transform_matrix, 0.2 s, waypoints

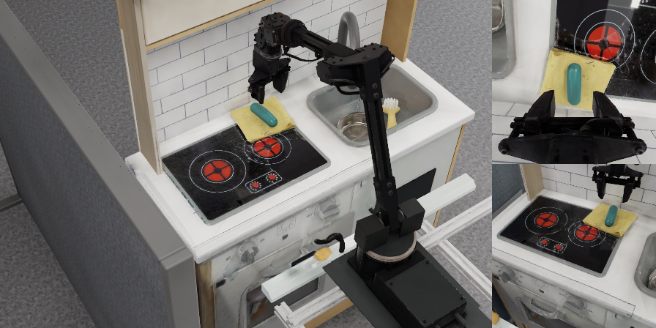R 392 -30 155, 3 0 -100, -15 99 0, 42. Camera -501 575 1108, 58 -36 -73, -53 -85 0
matrix: -0.988 -0.154 0.033 0.392 -0.154 0.988 0.003 -0.030 -0.033 -0.002 -0.999 0.155; gripper: 0.042

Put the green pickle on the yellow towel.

matrix: -0.987 -0.157 0.013 0.390 -0.158 0.987 -0.008 -0.029 -0.011 -0.010 -1.000 0.156
